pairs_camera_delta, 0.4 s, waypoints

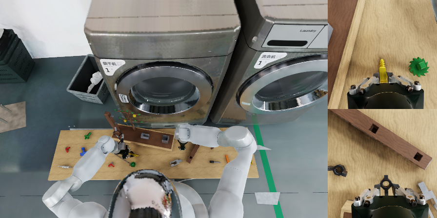R 124 279 1382, 0 48 88, 0 88 -48, 24. L -217 331 1379, 42 41 81, 1 89 -46, 14. Camera 1491, -2 -47 -88

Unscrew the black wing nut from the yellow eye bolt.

R: position x=+4 y=+3 z=+10 rotation rx=+0.3 ry=+0.4 rz=-0.6 grip=-24 | L: position x=-1 y=+1 z=+2 rotation rx=+0.0 ry=-0.1 rz=-0.1 grip=-14
